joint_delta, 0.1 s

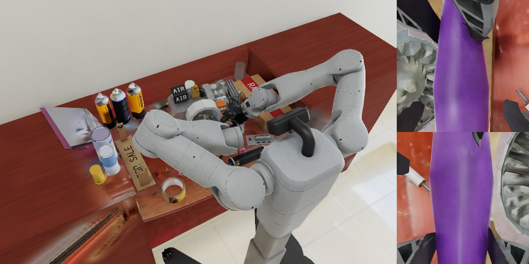R joints -157 45 141 -118 72 26 2, 421 -9 92, 36 51 -78, 93 -20 30, 40. L joints 150 55 -135 -137 -72 52 34, 405 49 119, 72 -17 -67, -66 14 -74, 67. Camera -363 525 1178, 57 -31 -76, -48 -88 0

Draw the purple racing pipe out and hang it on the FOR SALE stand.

R500500500500500500500460 L507505501508505496499501
